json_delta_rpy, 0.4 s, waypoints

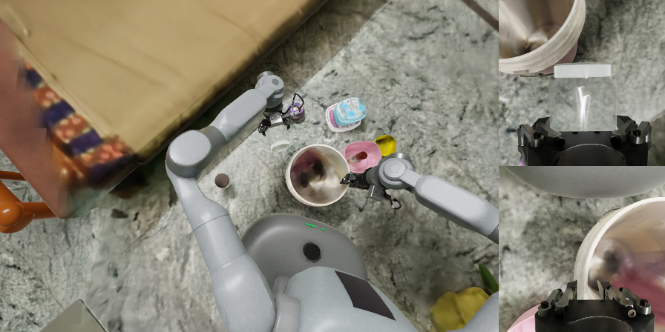R 393 -55 238, -11 15 -98, 0 99 15, 30. L 503 277 247, -13 -22 -97, -54 83 -11, 90. Camera 213 280 1305, 11 5 -99, 33 -94 -1

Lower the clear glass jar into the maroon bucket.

{"right": {"position": {"x": 2.0, "y": -3.4, "z": 13.6}, "rotation": {"roll": 0.0, "pitch": -0.2, "yaw": -0.2}, "grip": 0.33}, "left": {"position": {"x": -14.1, "y": -20.7, "z": 79.5}, "rotation": {"roll": -11.6, "pitch": 9.5, "yaw": 7.5}, "grip": 0.51}}
